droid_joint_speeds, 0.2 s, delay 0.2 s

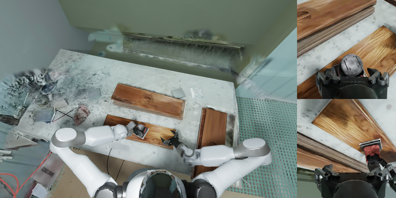R joints -142 -29 55 140 -101 -12 -43, 369 -116 182, 68 43 -60, -53 85 0, 94. L joints 146 41 -71 -113 -92 16 -10, 442 75 101, 33 -47 -82, -81 -58 0, 90. Camera 55 40 1355, 47 -2 -88, -3 -100 1

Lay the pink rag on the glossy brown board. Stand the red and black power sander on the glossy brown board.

[0.00, 0.00, 0.00, 0.00, 0.00, 0.00, 0.00, 0.07, -0.44, -0.51, 0.17, -0.17, 0.14, 0.27, 0.25, 0.21]
